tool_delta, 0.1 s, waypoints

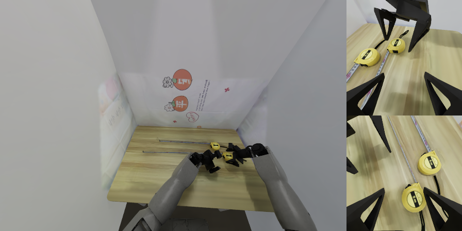R 401 736 336, -53 82 22, 38 0 92, 89. L 299 733 296, 81 56 16, 18 1 -98, 89. Base. Camera 800, 0 69 72, 100 0 0

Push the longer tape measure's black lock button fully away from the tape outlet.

R498501500500501499500 L499500501500500501499 B499500500
